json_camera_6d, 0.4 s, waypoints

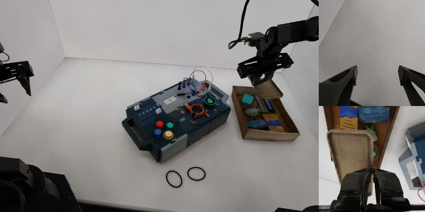R 326 -79 666, 13 48 87, -98 21 3, 4. L -432 -31 591, -7 57 82, 89 -33 30, 59. Camera 586, 0 -69 -72
{"right": {"position": [0.326, -0.079, 0.666], "rotation": [0.168, 0.854, -0.492, -0.978, 0.209, 0.029], "gripper": 0.004}, "left": {"position": [-0.432, -0.031, 0.591], "rotation": [-0.443, -0.749, 0.492, 0.894, -0.329, 0.304], "gripper": 0.059}}

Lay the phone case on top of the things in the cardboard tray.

{"right": {"position": [0.393, -0.022, 0.731], "rotation": [-0.013, 0.864, -0.503, -0.983, 0.081, 0.165], "gripper": 0.000}, "left": {"position": [-0.432, -0.031, 0.591], "rotation": [-0.443, -0.749, 0.492, 0.894, -0.329, 0.304], "gripper": 0.059}}
